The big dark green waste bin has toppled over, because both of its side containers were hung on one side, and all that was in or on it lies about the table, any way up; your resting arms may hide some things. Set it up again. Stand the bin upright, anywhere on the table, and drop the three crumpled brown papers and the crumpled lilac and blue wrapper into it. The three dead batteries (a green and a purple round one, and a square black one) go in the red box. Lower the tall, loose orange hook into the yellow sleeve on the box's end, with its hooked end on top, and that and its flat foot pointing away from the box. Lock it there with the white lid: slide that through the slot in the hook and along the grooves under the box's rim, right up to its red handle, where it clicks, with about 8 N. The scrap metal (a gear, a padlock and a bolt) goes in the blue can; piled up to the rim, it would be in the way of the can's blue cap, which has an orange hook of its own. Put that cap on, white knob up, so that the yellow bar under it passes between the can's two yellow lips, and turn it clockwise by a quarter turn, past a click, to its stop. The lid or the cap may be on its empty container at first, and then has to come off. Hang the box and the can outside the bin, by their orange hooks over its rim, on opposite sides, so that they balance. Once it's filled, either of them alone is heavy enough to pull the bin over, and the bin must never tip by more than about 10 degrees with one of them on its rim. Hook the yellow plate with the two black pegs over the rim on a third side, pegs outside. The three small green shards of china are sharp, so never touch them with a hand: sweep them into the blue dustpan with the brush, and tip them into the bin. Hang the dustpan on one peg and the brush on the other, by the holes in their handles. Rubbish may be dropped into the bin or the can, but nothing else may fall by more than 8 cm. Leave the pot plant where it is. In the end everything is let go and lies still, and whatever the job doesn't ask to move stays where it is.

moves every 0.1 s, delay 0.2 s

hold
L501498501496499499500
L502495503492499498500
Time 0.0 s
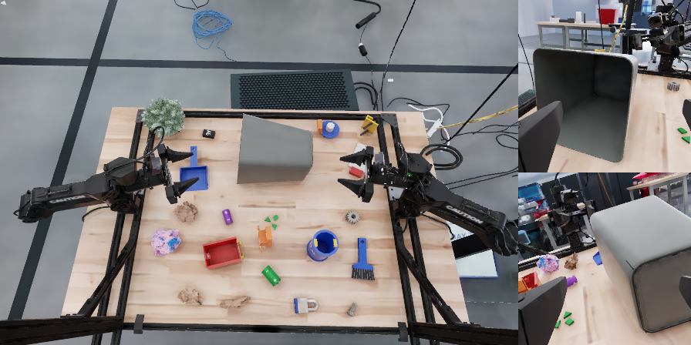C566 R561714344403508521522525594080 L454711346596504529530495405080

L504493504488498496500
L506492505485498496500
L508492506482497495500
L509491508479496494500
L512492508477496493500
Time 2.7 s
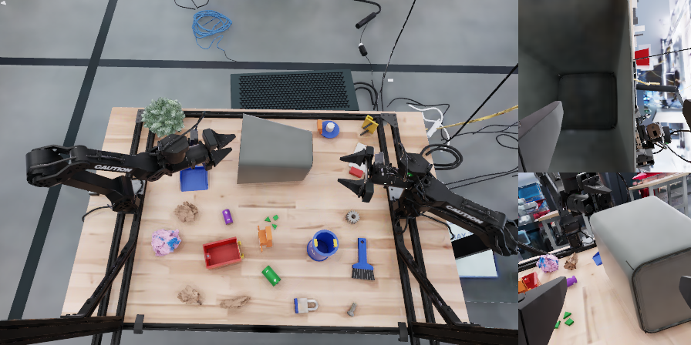C566 R561714344403508521522525594080 L482710365587519546521402500074

L520499510500500499479
L520502512501500500491
L521501511
L517501509
L514501508
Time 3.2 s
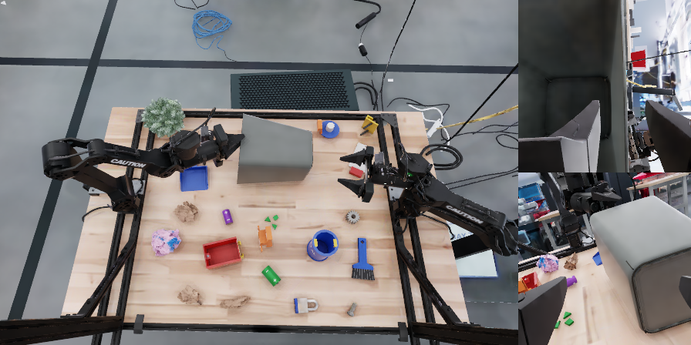C566 R561714344403508521522525594080 L490710369587517546519402500029

L510501505
L508500504
L505500503
L503499502
L502499501500500499472
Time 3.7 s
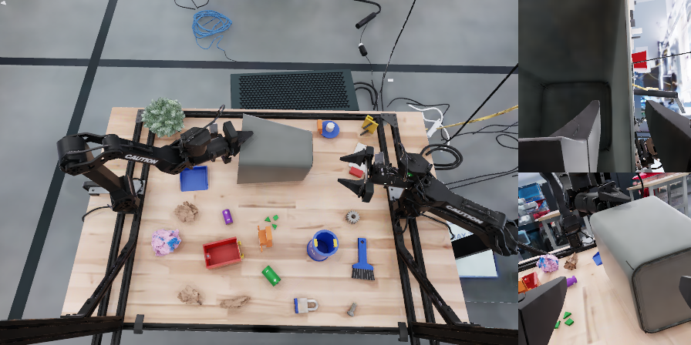C566 R561714344403508521522525594080 L496710372587517547520402500029

L501500500500500499472
L501499500500500500484
hold
hold
hold
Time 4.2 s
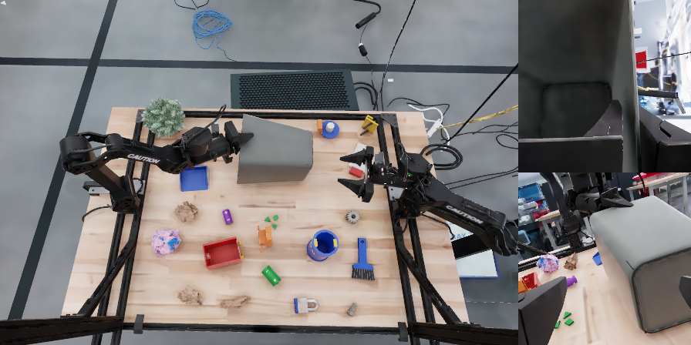C566 R561714344403508521522525594080 L497711372587517547520402500003

L499479500
L498459499
L499469499
L500489500
hold
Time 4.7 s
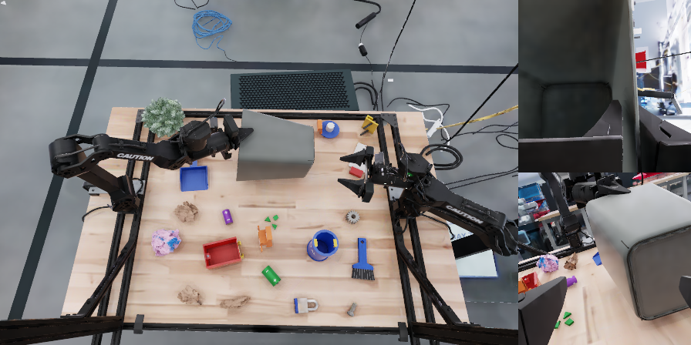C566 R561714344403508521522525594080 L497702372587517547520402500003

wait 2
L501498500501501500498
L504497501503502503498
L508495501506505507498
L512491502509508510498
L515488502512510512498
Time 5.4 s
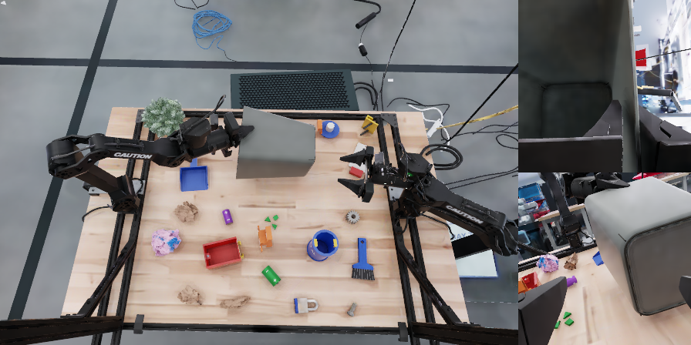C566 R561714344403508521522525594080 L498700372587519545522403497003

L516486502514512513498
L515484501515514514498
L512482501516515514498
L510480500516517514498
L507478498516518513498
